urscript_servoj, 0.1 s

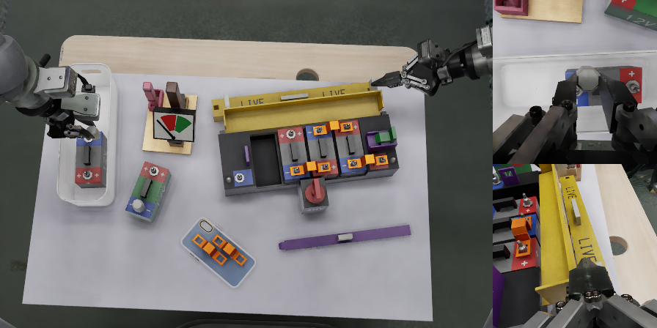R joints -164 -57 87 28 86 30 -84, 586 -190 103, -6 85 -52, 100 7 -1, 0. L joints 114 40 -51 -89 -49 0 52, 457 345 137, 0 -25 -97, -100 -1 0, 19. Camera 108 43 1230, 26 1 -97, 4 -100 0
servoj([-2.8556, -0.9946, 1.5233, 0.4895, 1.5086, 0.5321, -1.4670]) # right
rq_move(255) # right
servoj([1.9810, 0.6908, -0.8986, -1.5463, -0.8559, 0.0078, 0.9031]) # left
rq_move(199) # left

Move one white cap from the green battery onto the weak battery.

servoj([2.0347, 0.6893, -0.8979, -1.4698, -0.8764, -0.0030, 0.9016]) # left
rq_move(255) # left
